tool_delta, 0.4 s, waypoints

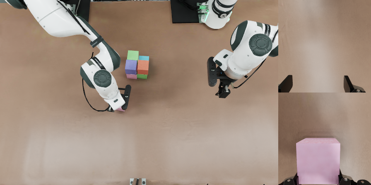R -149 996 286, 0 100 0, -16 0 -99, 59. L 365 838 324, 0 100 1, 8 -1 100, 88. Camera 1034, -1 94 33, 100 1 0

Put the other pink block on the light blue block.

R500501470500499500460 L500500500500501501501
